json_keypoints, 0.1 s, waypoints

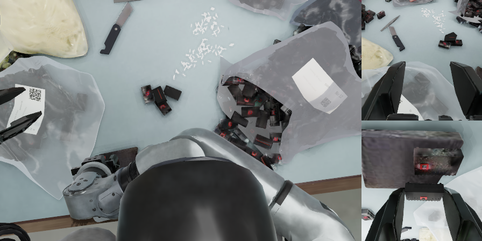R 148 174 36, 36 3 -93, -11 99 -1, 37. L 250 272 160, 47 -79 -39, -85 -52 2, 48. Camera 109 18 698, 16 -1 -99, -9 -100 0
{"right": {"points": [104.3, 170.2, 147.4, 150.7, 145.8, 35.7, 144.6, 202.8, 35.4]}, "left": {"points": [192.8, 366.7, 207.1, 220.4, 254.2, 160.8, 278.6, 289.9, 159.1]}}

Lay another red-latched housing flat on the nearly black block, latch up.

{"right": {"points": [105.2, 169.0, 139.3, 150.8, 150.0, 27.7, 145.9, 194.7, 27.1]}, "left": {"points": [192.8, 366.8, 207.4, 219.7, 253.9, 161.1, 279.3, 290.5, 159.4]}}
